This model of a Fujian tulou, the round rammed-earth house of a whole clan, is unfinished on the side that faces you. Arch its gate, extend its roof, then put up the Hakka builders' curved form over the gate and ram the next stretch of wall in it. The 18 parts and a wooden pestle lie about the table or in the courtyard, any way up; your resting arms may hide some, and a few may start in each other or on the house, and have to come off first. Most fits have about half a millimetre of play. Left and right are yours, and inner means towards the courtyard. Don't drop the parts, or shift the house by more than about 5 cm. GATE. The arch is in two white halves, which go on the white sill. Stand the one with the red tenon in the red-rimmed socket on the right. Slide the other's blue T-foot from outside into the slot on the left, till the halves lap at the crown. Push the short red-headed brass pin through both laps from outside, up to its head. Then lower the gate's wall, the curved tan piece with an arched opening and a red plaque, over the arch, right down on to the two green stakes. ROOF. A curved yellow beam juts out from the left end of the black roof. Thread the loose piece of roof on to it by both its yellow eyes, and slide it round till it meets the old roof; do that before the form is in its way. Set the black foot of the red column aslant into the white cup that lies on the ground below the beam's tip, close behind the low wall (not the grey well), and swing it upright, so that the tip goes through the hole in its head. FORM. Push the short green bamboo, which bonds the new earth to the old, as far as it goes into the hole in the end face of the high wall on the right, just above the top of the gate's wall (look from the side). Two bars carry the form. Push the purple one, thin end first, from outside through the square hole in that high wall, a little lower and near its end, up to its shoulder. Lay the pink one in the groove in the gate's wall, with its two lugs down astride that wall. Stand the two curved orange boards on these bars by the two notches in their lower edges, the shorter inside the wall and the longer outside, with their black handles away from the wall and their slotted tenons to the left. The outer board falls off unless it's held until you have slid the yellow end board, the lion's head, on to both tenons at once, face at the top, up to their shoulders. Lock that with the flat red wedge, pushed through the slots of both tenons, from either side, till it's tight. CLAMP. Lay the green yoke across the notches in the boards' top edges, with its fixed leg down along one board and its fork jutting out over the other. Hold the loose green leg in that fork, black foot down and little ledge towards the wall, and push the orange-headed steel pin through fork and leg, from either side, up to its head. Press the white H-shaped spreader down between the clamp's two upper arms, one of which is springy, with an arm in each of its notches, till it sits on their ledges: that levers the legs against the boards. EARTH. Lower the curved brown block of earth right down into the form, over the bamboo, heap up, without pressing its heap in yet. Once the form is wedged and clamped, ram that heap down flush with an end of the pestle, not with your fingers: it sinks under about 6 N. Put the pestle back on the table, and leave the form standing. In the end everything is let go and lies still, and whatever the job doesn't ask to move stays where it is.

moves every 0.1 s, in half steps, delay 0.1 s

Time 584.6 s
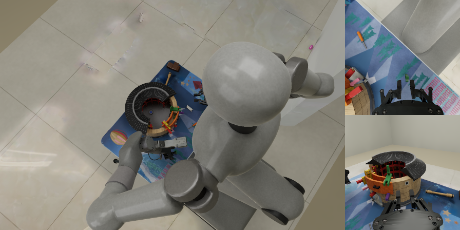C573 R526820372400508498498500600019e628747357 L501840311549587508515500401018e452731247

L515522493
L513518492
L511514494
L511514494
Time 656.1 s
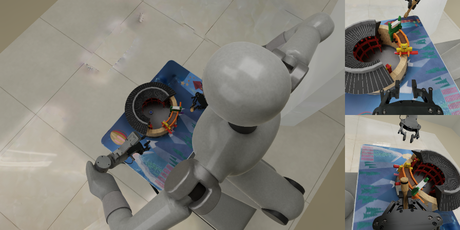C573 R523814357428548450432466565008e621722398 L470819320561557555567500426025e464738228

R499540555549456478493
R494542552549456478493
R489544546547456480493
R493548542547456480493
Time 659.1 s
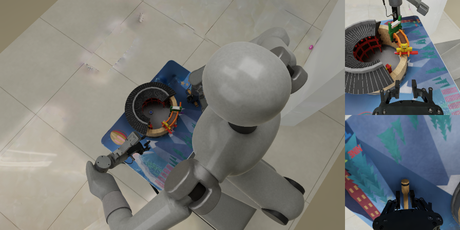C573 R530857381500600499410500457020e591742398 L470819320561557555567500426025e464738228

R497498505
R497498505
R496474503500500500540
R496448503500500500540
R495422507502502502540
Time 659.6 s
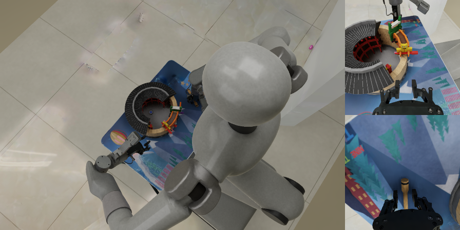C573 R530854381500600499410500457040e592741399 L470819320561557555567500426025e464738228

R497406507502502502521
R495414505500500502510
R495426505
R497458505
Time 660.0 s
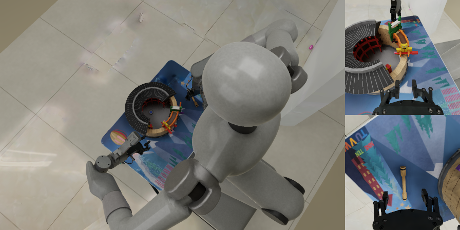C573 R529838381500600499410500457070e597735403 L470819320561557555567500426025e464738228

R497484505
hold
hold
hold
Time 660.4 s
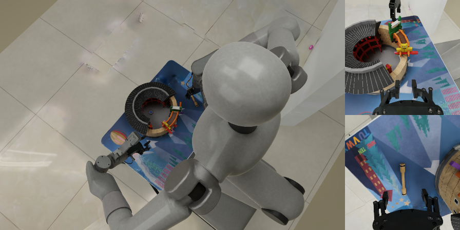C573 R529835382500600500410500457070e598733404 L470819320561557555567500426025e464738228

hold
hold
hold
hold
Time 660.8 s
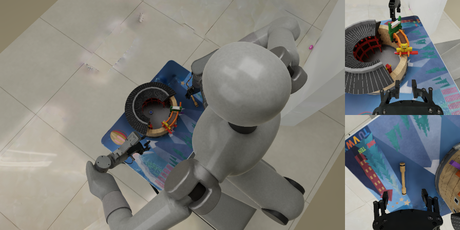C573 R529834382500600500410500457070e598733404 L470819320561557555567500426025e464738228

hold
hold
hold
hold
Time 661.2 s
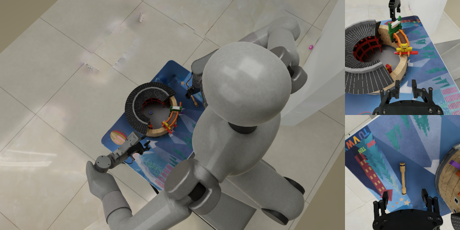C573 R529834382500600500410500457070e598733404 L470819320561557555567500426025e464738228

hold
hold
hold
hold
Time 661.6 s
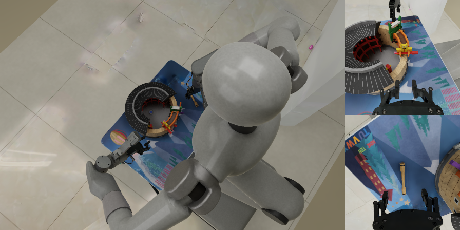C573 R529834382500600500410500457070e598733404 L470819320561557555567500426025e464738228

done
